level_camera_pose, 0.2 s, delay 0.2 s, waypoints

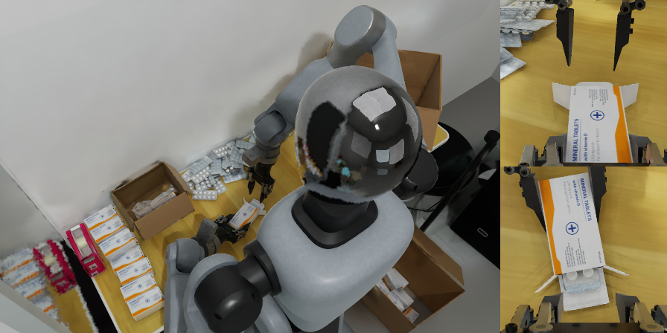R 18 1156 712, -15 98 -15, -69 1 72, 46. L -26 1189 645, 50 53 69, 81 0 -58, 52. Camera 1216, 0 81 59, 100 0 0
R505789428485598485431501572046 L494797411550553569581500442052

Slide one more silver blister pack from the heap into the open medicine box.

R507789439481597485455505589046 L494797411550553569581500442048
